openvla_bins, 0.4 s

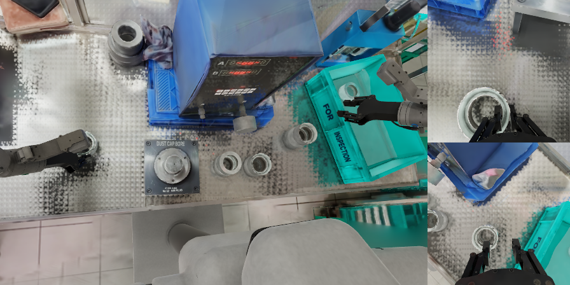R 362 -94 769, -61 -15 78, 59 -74 32, 33. L -350 30 765, 35 -6 93, 39 92 -9, 12. Camera 866, 25 -21 -94

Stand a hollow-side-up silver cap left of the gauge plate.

106 187 172 129 128 108 119 124 132 144 128 127 128 119
